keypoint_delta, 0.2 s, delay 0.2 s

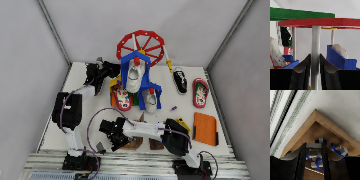R -51 895 248, -14 99 -10, -56 1 83, 28. L -63 681 640, 73 -1 68, -5 -100 3, 14. Camera 931, 2 82 57, 100 -3 0

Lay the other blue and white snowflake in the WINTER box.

R500506500510500489495501511 L502500500501512499499484500
